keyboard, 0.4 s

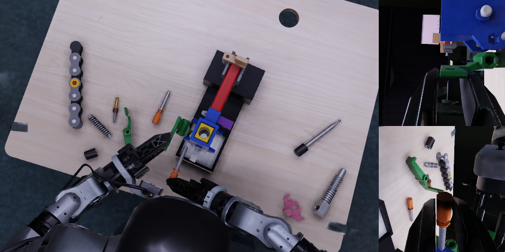R -30 922 45, -77 51 38, -47 -86 21, 13. L -42 881 128, 81 -1 59, 1 100 0, 18. Camera 1082, 0 99 17, 100 0 0

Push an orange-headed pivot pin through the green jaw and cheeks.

R> x13 L> d1 r3 w2 i1 x18
